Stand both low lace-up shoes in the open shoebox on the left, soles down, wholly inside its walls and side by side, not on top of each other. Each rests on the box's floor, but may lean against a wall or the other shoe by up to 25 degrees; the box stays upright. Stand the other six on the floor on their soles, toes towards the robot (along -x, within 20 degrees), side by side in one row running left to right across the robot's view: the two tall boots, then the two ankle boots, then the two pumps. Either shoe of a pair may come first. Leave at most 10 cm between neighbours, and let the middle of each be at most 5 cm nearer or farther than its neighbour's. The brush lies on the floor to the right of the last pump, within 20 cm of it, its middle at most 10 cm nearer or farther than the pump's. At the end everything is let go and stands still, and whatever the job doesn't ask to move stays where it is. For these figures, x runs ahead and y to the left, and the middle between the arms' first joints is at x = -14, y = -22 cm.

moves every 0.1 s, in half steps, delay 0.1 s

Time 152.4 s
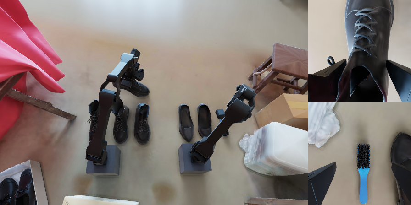C563 R616743341508593463400507497085 L462738417488598516469512406057

hold
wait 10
L520494494500508497490
L572482470499530493490
L638462436501558487490
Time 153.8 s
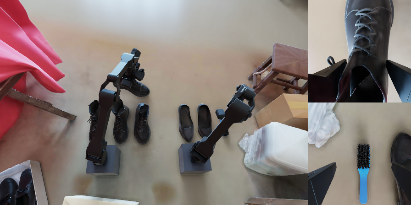C563 R616743341508593463400507497085 L464737416489598516465512407056

L686446396501580482490
L701438361503592477490
L684440336503594477490
L651450332503588477490
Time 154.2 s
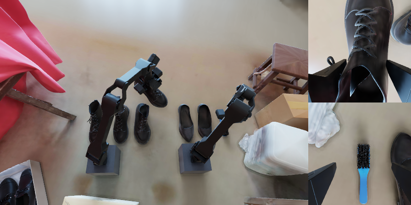C563 R616743341508593463400507497085 L500725394513598517424521438056

L609460355503572483490
L561476406503546489490
L522490463501518496490
L503498494
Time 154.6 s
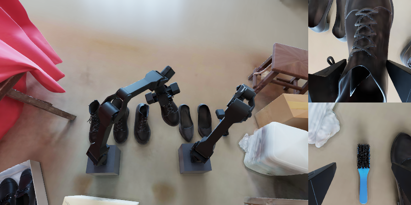C563 R616743341508593463400507497085 L519718369529595508408530475056

hold
hold
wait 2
L505560472493516507490
L505664415482544521490
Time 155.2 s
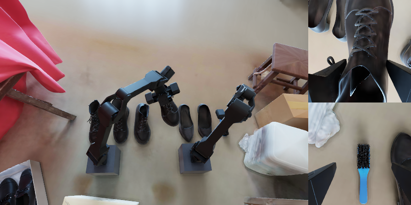C563 R616743341508593463400507497085 L519720368529595508407530477056

L493694393478554526490
L488614432485532516490
L496524484494508503490
L504492507
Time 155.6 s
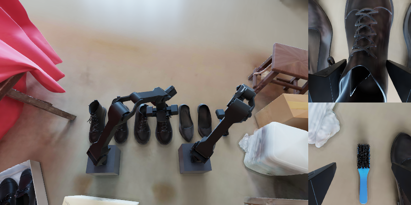C563 R616743341508593463400507497085 L517745354518598491402517498056

hold
hold
hold
hold
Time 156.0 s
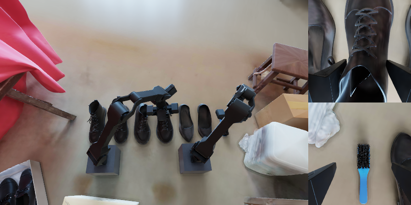C563 R616743341508593463400507497085 L517745354518598491402518498056

L500512500501500501490
L501524499
L500530497500500503490
L500520500
L501510501
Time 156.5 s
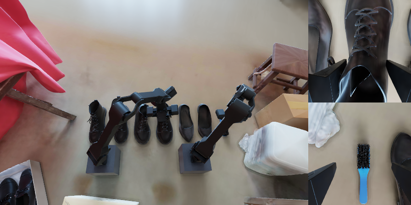C563 R616743341508593463400507497085 L517749353517598491401517498056

L501504501500500500520
L500502500500500500520
L501500501501500501519
hold
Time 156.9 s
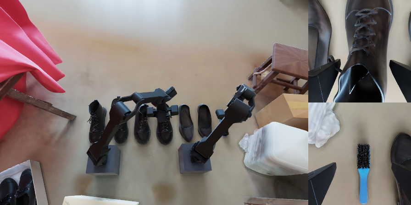C563 R616743341508593463400507497085 L518749354517598491401517498076

hold
L497504500
L496504499
hold
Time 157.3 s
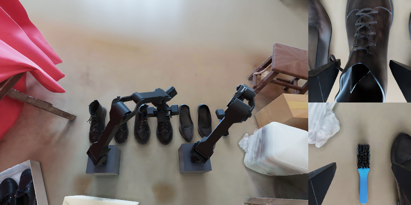C563 R616743341508593463400507497085 L518749354516598491401516498075

L493456499
L483414497
L482388499501500499511
L482390496500500500511
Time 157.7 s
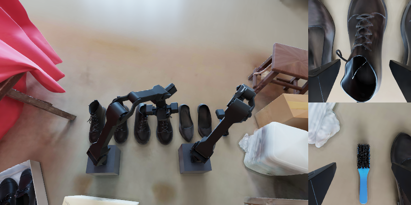C563 R616743341508593463400507497085 L516739353516598491401516498077

L490390499500500500506
L494390497
L499434499
L500478500
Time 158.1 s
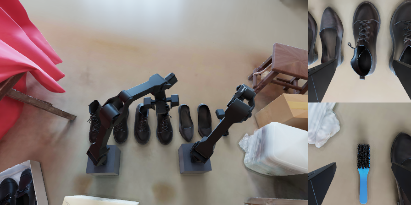C563 R616743341508593463400507497085 L514718354516598491401516497085

hold
hold
hold
hold
